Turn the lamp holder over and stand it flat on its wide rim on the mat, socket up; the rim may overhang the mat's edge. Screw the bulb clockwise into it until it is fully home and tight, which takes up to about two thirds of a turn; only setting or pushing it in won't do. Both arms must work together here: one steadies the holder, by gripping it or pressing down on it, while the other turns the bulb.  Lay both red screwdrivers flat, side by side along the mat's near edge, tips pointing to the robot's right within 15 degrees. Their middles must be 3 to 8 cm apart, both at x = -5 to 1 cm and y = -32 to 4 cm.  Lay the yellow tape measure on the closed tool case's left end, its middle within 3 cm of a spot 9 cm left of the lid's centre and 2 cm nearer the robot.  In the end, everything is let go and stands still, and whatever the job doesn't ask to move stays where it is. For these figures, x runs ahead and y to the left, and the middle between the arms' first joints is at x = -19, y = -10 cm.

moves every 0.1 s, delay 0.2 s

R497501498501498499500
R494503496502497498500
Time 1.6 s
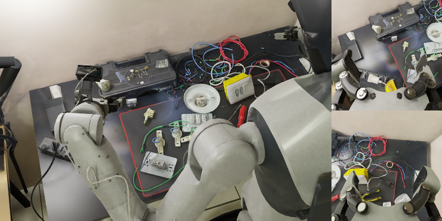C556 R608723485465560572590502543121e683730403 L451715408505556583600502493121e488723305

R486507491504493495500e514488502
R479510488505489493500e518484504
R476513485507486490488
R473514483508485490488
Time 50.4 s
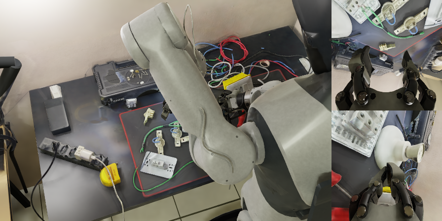C556 R545775442431564535461427557003e666720428 L500755418480598509449497414063e491626375

R498486491496497494500 L476503471500487501500
R497487489495497494506 L476505472500486501500
R497488491496497494507 L479505474500487501500
R497488490496497494508 L479506475501487501505e483505483
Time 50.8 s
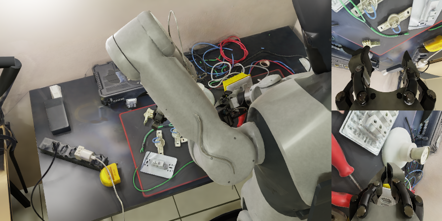C556 R547773438438574527452437561002e664718430 L490756407477597505466497406063e485626369

R497488489495496493506 L477507474501486501505e482507481
R496488490495496494500 L480508475500487500500
R496488492496497494505 L480507475500487501500
R498490490496497493505 L478508474500486502500
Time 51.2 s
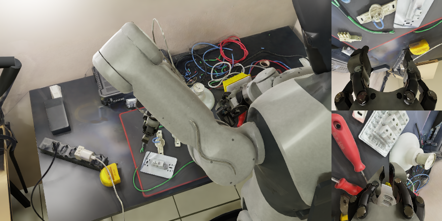C556 R548772433446583517442449563010e660716432 L481759398474597502484498401067e479628363

R496490491496497494500 L480507476500487501500
R496490491496497493506 L480507476500487501507e488506483
R497490490495497492505 L477507474501486501507
R496489491496497494500 L480508476501487501505
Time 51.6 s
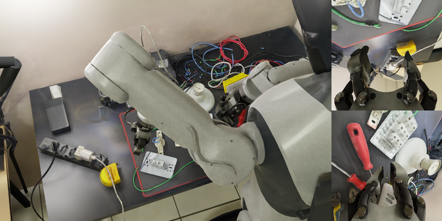C556 R549771427458591507432464565017e653714435 L471762387472596497505498400072e475630357

R497490492496497494506 L480507478501488502505
R498491491496497494505 L482506480500489501500
R497491493497497495500 L485505482500490501500
R497492495498498496500e487479511 L490503488501493500500
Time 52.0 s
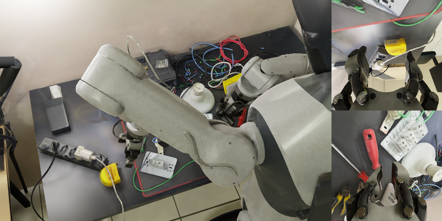C556 R550769423467594499427476564023e648711437 L464765379471595493520499402077e472632352

R497493493497498495506e484473513 L491503490500494500500
R498492493497497494506 L492503492500495500500
R498492493497497494500 L493503492500495500500
R498493495498498496500e487479507 L496502494500497500500
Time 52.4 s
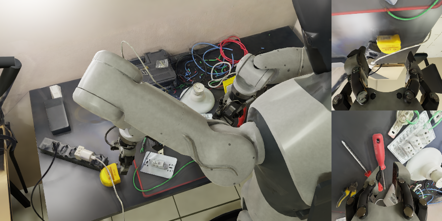C556 R551768419476597492424487563027e643705440 L459766375471595491528500404078e471632350

R497494496498498497505e488476508 L498501498501499500505
R498494498499498497505 L500500500501499500505
R497494497499498497500
R498495496499498497500
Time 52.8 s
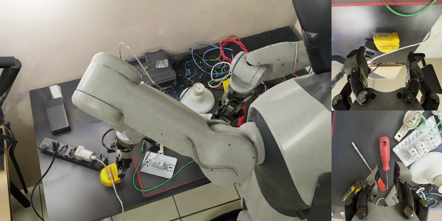C556 R551767417483598486422495562032e638699442 L458766373471595491531500405082e471632349

R498495497e491479504
R498496497499499499500e491477505
R498495500500498498500
R497496500
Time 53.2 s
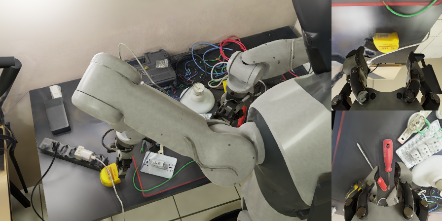C556 R551767415487598483421500561032e635695443 L458766373471595491531500405082e471632349

R497496500
R498497500
R498497500
R498497499
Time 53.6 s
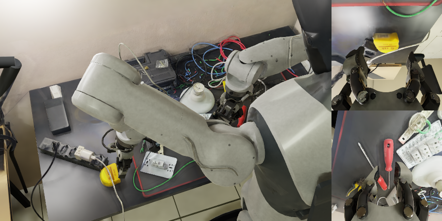C556 R551766415488598483420501560032e634692443 L458766373471595491532500405082e471633349

R498498500
hold
hold
hold
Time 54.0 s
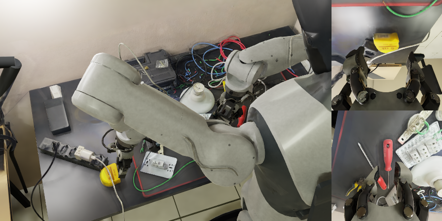C556 R551766415488598483420500560032e634692443 L458766373471595491531500405082e470633349

L499504500
L499508499500500499500
L497517498500499498500
L497524498501498497500
L497527497500498497500
L497527497500498497500
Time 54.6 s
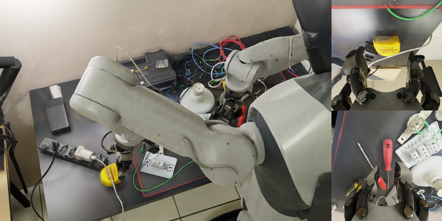C556 R551766415488598483420500560032e633692443 L457772373473596492533501406082e468637349

L497522498
L498518497
L499512499
L500508499
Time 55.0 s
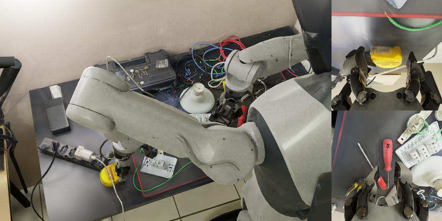C556 R551766415488598483420500560032e633692443 L456781373476597491535500406082e464645351

L499504499500500500460
L499502499500500500460
L499501499500500500460
L499501499500500500460
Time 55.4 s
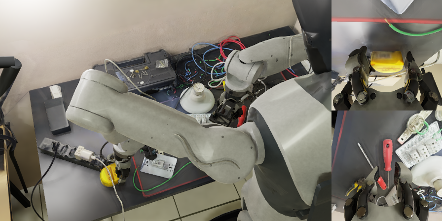C556 R551766415488598483420500560032e633692443 L456783373476597491535500406074e464647351

L499501499500500500460
L500500500
L501500503
L503499506
L505498511
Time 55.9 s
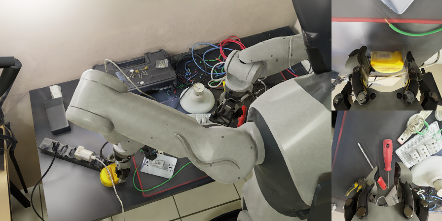C556 R551766415488598483420500560032e633692443 L457782374476597492535501406074e464647352

L507497514
L508495518
L509493520
L509486520
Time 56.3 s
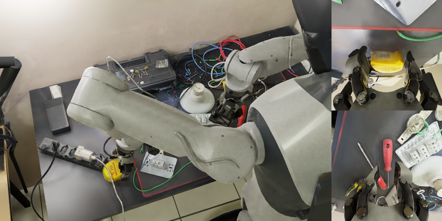C556 R551766415488598483420500560032e633692443 L460781380476597491535500406074e465646354

L509479519
L507470517
L506465516
L503469511
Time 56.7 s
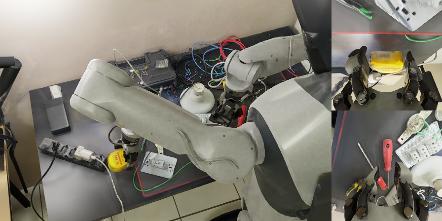C556 R551766415488598483420500560032e633692443 L464773385477597491535500406074e467642355

L501475507e504487488
L500486502e501494491
L500494502
hold
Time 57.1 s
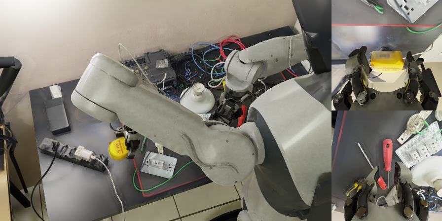C556 R551766415488598483420500560032e633692443 L465764389476597492535501406074e469636352

hold
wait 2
L498500505499503500490
L497500510499505500490
L496500524500509500490
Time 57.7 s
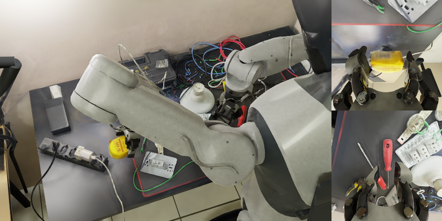C556 R551766415488598483420500560032e633692443 L465763390476597491532500405074e469636353

L494500533500513500490
L495500525501509500490
L496501524501509500490
L495501529500513500490
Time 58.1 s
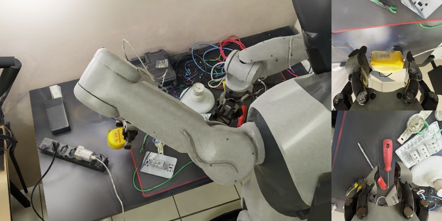C556 R551766415488598483420500560032e633692443 L463763399475597495521500402074e470637357

L494500533500513500490
L494501533500512500490e500509514
L494501535500513500490e501510515
L495501533501512500490
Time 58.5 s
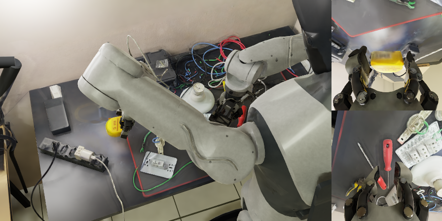C556 R551766415488598483420500560032e633692443 L461763411475597499503499400074e471639363

L494501533500513500490
L494501534500514500490
L494500533500512500490
L494501532500512500490e512504522
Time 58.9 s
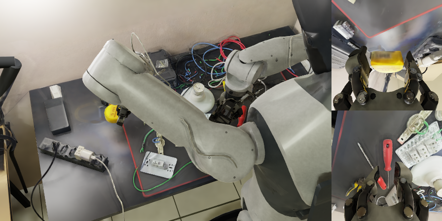C556 R551766415488598483420500560032e633692443 L458763425475597504483500401074e473643369

L493501535500514500490e514504523
L492500531500513501490
L492501530500512501490
L494501534500514500490
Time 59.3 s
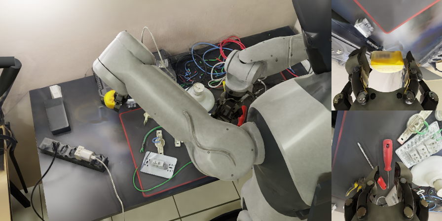C556 R551766415488598483420500560032e633692443 L456763438476597509465500406074e477645377

L494500533500513500490
L494501528500510501490
L495503523500509501490
L496503519500508500490
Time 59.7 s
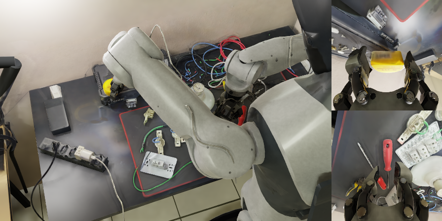C556 R551766415488598483420500560032e633692443 L454763451478597513449500414074e481649384

L496502515500506500490
L496501508500503501490
L498504505499502500490
L498505505499503500490
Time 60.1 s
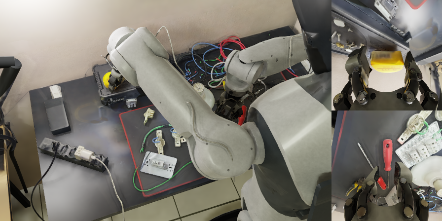C556 R551766415488598483420500560032e633692443 L453764457480597515442500419074e484653388

L498505506500503500490
L498505504
L498504502500501500490
L499504501
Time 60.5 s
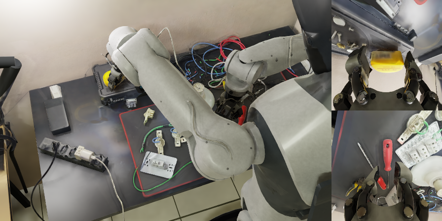C556 R551766415488598483420500560032e633692443 L453765460480597516440501420074e484655389

L500505500
L500506500
L500504501500501500514
L501502501500501500512
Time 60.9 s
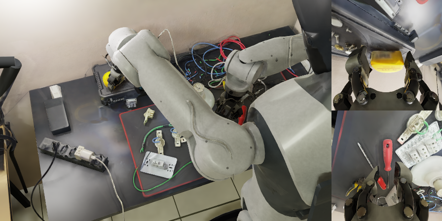C556 R551766415488598483420500560032e633692443 L452767459480597516439500421074e484656390

L501501500500500500510
hold
hold
hold
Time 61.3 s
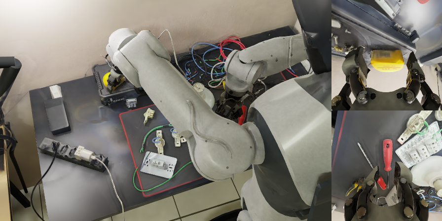C556 R551766415488598483420500560032e633692443 L452767460480597516439500421084e484656390

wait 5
R501504500 L500496500
R501509501 L500492500
R502520501 L499480498
R503528502499501500500 L499472494
R504529501e501511497 L499469486
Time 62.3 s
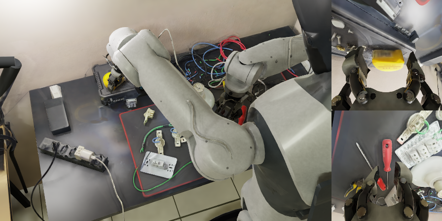C556 R550769416487598484420499560032e634693443 L453764459481597515439501421084e484653388

R504526500e500509497 L500470479
R503520501 L499475479
R501515498 L500476478
R500511498 L501477474
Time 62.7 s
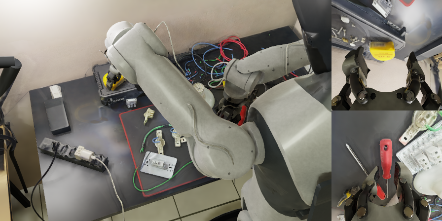C556 R551779417487598484420500560032e634697442 L454752451481597516439501421084e482642380

R501508498 L501480476
R501506498 L500484481e492487477
R501504498 L500487484e493490479
R500502498500501500468 L501492492
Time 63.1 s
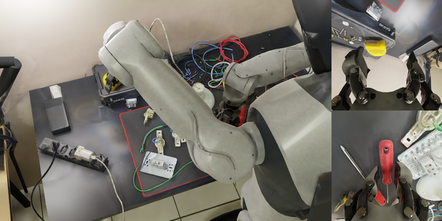C556 R551782417487598484420500560032e634699441 L455746442480597515439500421084e480635373

R500501499500501500468 L499496498
R501500499500500500477 L497499499
R501499499500500500477 L497499500
R501493499500500499477 L498499500
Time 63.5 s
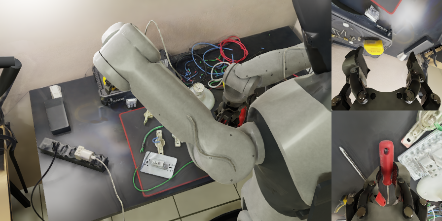C556 R551782416487598484421500561024e634699441 L455744441481597516439501421084e479633370

R501488500 L498499500
R498488501
R499490501
R500491501
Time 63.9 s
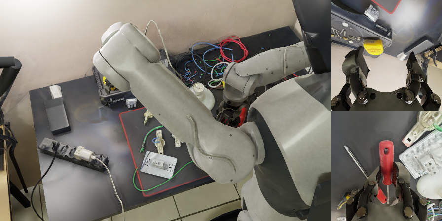C556 R551779416488598483421501561024e633698442 L455744441480597516439501421084e479633369

R499492501
R499493501
R500493501
R500493501
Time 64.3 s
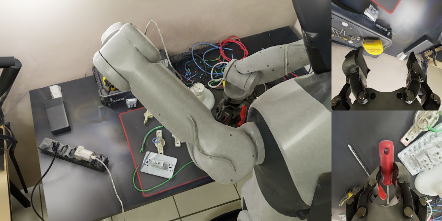C556 R551776416488598484421501561024e634696442 L455744441480597516439501421084e479633369

R500495501
R500496501
R500497501
R500498501
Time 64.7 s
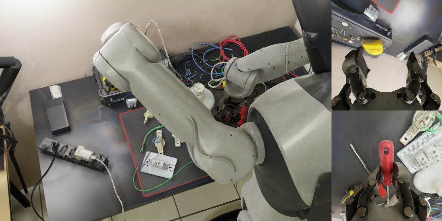C556 R551774416488598484420501561024e634695443 L455744441480597516439501421084e479633369

hold
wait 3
R499499497500502500490
R499499493499504500490
R498500482498509500490
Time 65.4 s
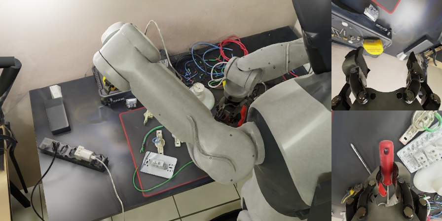C556 R551774416488598484422500562024e634695443 L455744441480597516439500421084e479633369

R497501474498513500490
R497501465497514499490
R496501462497516499490
R496502460497517499490e485506495
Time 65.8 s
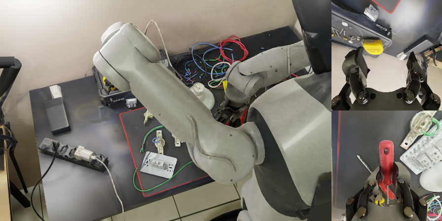C556 R550774406485598485437502578024e631698442 L455744441480597516439500421084e479633369

R496503459497516498490e483505494
R497505464498514498490
R497506468497512498490
R499505475498509499490
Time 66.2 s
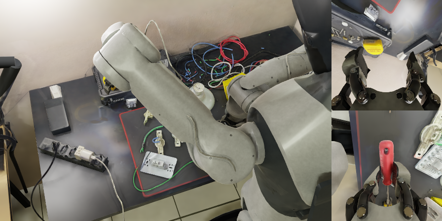C556 R548775392483598486458506591024e627701439 L455744441480597516439500421084e479633369

R500506481499506499490e490500497
R501508484499504499490e490498498
R500508488500503500490
R499506490499502500490
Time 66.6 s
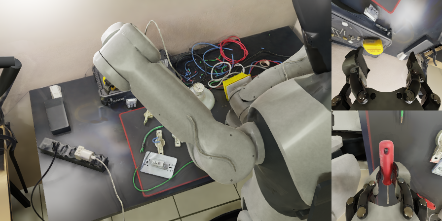C556 R548777386483598485467508594024e623703438 L455744441480597516439500421084e479633369

R500506492
R500507495
R500507496e496498499
R500507496e495497499
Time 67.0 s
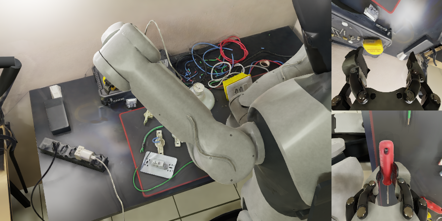C556 R548780384483597485468509594024e622703437 L455744441480597516439500421084e479633369

R500504498
R500503499501501500514
R499503499500501500511
R499503499500500500509
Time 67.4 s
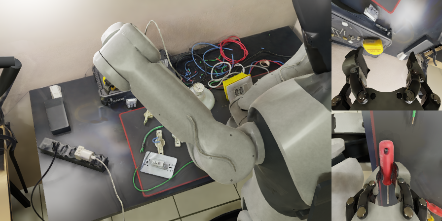C556 R548782383483598485469509595025e621703437 L455744441480597516439500421084e479633369

R500502499
hold
hold
hold
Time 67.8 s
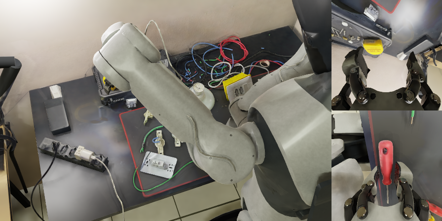C556 R548782382483598486469509595033e621703437 L455744441480597516439500421084e479633369

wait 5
R500497500
R500493501
R501487505501498499500
R503483510503496498500
R506483518505492496500
R509485523507489494500
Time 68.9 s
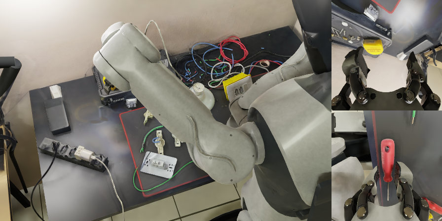C556 R549778384485598486467508594033e620700438 L455744441480597516439500421084e479633369

R510487529509487492500e489463505
R511489530510486491500e486459503
R512490534511485491500
R513491532511485491500
